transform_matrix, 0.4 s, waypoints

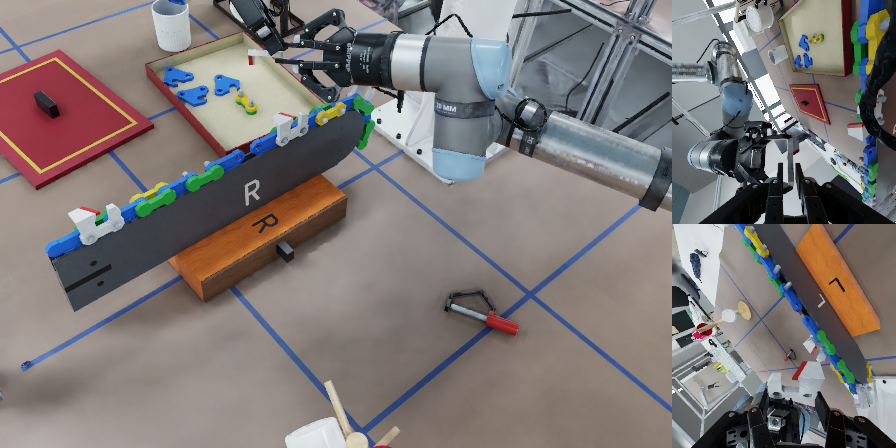R 420 -47 342, -11 75 -65, -61 -57 -55, 64. L 420 -25 346, 46 -86 -22, 37 40 -84, 20. Camera 936 621 904, -47 -46 -75, -75 66 7
right matrix: 0.785 -0.610 -0.111 0.420 -0.338 -0.571 0.748 -0.047 -0.520 -0.549 -0.654 0.342; gripper: 0.064
left matrix: -0.809 0.373 0.455 0.420 -0.300 0.405 -0.864 -0.025 -0.506 -0.835 -0.216 0.346; gripper: 0.020

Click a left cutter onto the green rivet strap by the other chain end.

right matrix: 0.904 -0.416 -0.097 0.437 -0.205 -0.623 0.755 -0.056 -0.374 -0.663 -0.649 0.327; gripper: 0.024
left matrix: -0.850 0.289 0.441 0.423 -0.315 0.393 -0.864 -0.010 -0.423 -0.873 -0.243 0.342
